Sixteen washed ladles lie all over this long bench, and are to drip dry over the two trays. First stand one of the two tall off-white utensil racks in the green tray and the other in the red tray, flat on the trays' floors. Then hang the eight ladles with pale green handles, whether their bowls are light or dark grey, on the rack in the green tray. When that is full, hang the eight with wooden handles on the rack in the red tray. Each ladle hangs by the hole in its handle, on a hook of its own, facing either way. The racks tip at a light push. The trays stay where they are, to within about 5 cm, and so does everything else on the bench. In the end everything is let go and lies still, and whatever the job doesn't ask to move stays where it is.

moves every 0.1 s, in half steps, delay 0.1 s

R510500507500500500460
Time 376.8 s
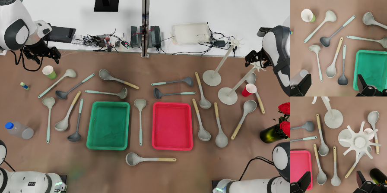C566 R644703382498600502600502496088e633652264 L386705385498600499600502504087e370651270

R520502517500500500460
R547498539498500499463
R574494562499500497473
R588494574497498496483
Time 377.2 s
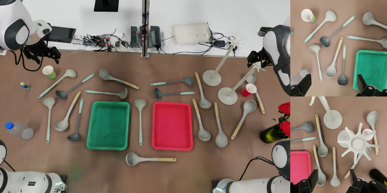C566 R646703383499600502600501495060e634653266 L386705385498600499600502504087e370651270

R592496578496498495494
R568502563
R545508548
R524510531
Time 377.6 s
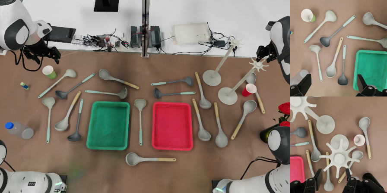C566 R658704392500600501600500495048e637659277 L386705385498600499600502504087e370651270

R512508515
R508504506
R508500502
R508498502
